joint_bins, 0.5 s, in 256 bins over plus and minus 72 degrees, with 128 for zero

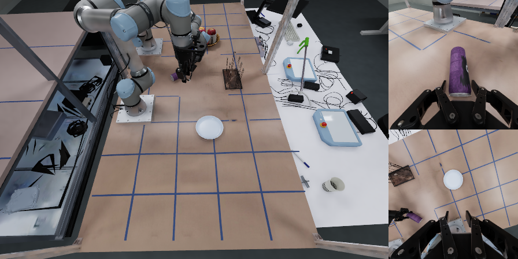R joints 52 -102 88 -77 -90 -19, 395 -516 432, 0 0 -100, -34 -94 0, 48. L joints -105 -118 -109 -76 58 139, 348 -7 32, -58 -41 -71, -58 82 0, 70. Camera 444 -1136 993, -2 51 -86, 100 -1 -3

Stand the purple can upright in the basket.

128 128 128 128 128 128 138 128 129 128 127 128 128 162
